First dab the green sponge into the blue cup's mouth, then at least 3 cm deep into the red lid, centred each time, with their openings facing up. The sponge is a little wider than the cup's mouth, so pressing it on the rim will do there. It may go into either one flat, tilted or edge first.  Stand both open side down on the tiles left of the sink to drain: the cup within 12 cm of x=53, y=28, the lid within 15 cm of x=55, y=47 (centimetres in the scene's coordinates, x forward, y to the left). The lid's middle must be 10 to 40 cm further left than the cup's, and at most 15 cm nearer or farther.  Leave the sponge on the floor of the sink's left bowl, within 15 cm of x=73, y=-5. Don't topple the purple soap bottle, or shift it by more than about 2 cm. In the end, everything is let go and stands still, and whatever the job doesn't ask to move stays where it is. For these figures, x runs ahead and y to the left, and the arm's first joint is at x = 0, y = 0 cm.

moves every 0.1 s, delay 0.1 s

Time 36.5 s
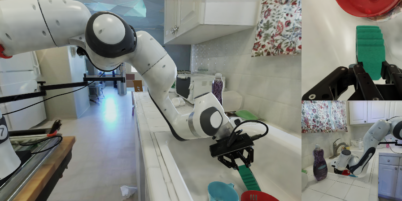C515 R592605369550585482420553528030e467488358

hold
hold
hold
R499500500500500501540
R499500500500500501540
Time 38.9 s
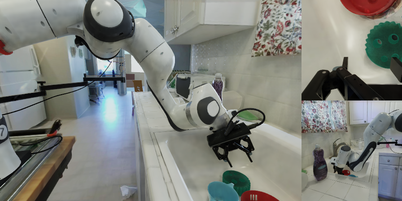C515 R588597370547586480417551523070e466478361

R471501460481486515472
R474503461481485515475
R475503463481485515485
R476503465481485516495
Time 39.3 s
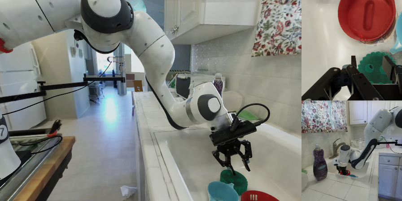C515 R581598360538587469409541503045e466473360

R477502465481485516500
R479501467483485515500
R483500470485487513500
R485499474487489511500
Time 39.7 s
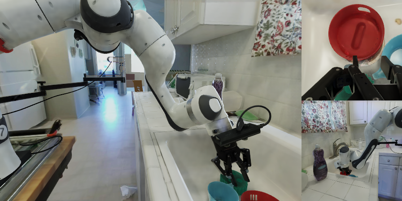C515 R576601350529586457405524483042e466473359

R487500478489491509500
R489500481491492507500
R491500484492493506500
R492501485493494505500
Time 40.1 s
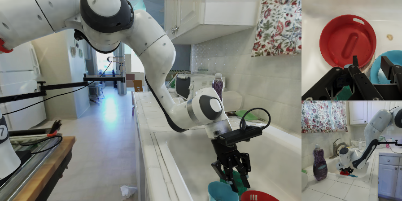C515 R573601345525583451405513473042e466473359

R493501485493494504500
R494501488495495503500
R495501487495496503500
R495501487494496503500
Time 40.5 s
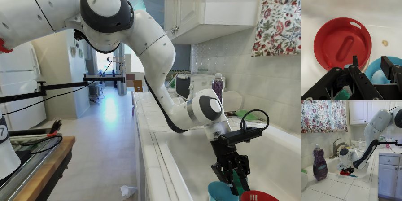C515 R571601342524582448405507468042e466473359

R496501488495496502500
R498501490496497501500
R499501492497498500500
R499500493
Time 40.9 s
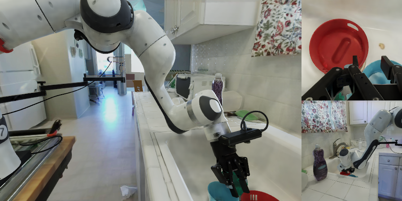C515 R570602341522581446406504466042e466473359

R500500493
R500500494
R500500494
R500500495
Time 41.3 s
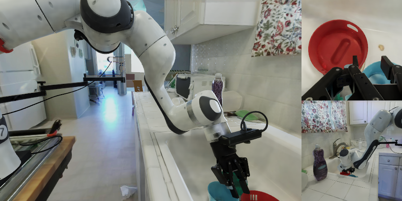C515 R570602340523580445406503465042e466473359

R500500497
hold
hold
R500500502
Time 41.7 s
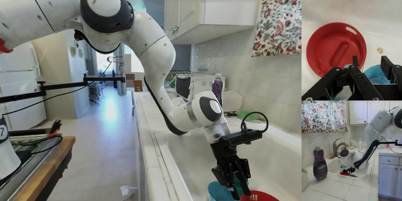C515 R570602339523580444406502465042e466473359

R501500502
R501500502
R500500502
hold
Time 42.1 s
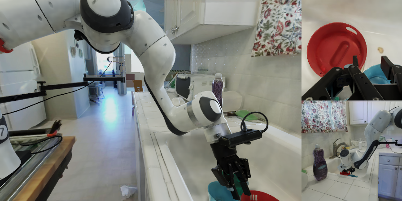C515 R570602339523580444406503465042e466473359

hold
hold
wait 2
R502507491500495500500
R505516482500491500500
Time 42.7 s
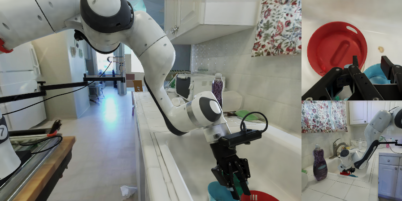C515 R570602339524580445407503465042e466474359

R508527474501490501500
R510534471501492501500
R509529478501494502500
R512525484501495501500
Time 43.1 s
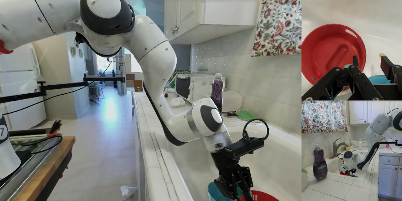C515 R571608333528580447409504458042e467476357

R515520490500496501500
R515513495
R513509498
R511506499
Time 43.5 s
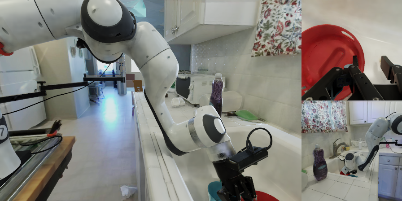C515 R571613329529580447410503456042e469480355

R510505499
R509504498
R509504498
R507504498500499501460
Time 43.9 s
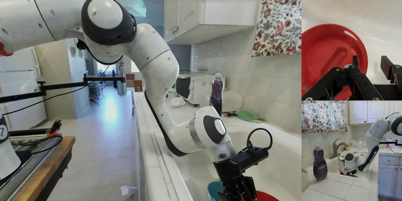C515 R573613329529580448411504455042e469482354

R504504499501500501460
R501503501501501501461
R499502502501501501471
R498500502500501500481
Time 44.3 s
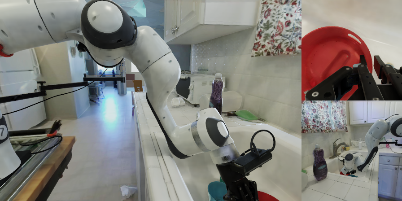C515 R575614328530580448411504454014e469484353

R497499502500501500491
R497499501500501500493
R498498500500501500493
R498498500500501500493
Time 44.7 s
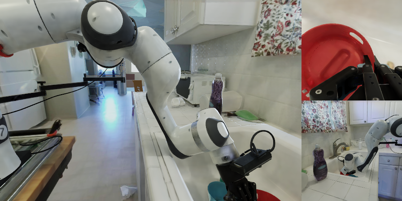C515 R575614329530580449411503454007e469484352

R498498500
R498498500
R499498500
R499498500
R499489500
R499479500
R498472500
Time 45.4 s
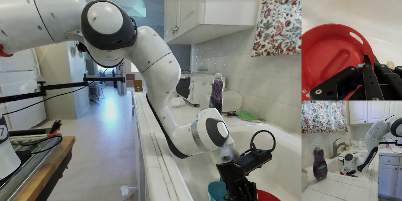C515 R575614329529581449411504455007e469484353

R497467499
R494474498
R493482498
R492490498
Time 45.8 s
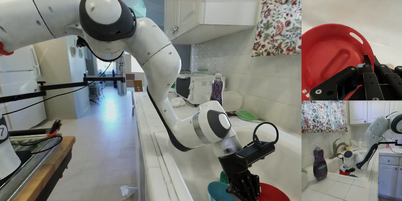C515 R576607330530580449410505456007e469479353

R492495498
R493496498
R495496498
R497495498
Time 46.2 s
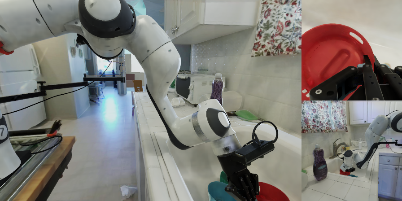C515 R575607329529581448410504456007e469477353

R499495498
R500496499
R500498499
hold
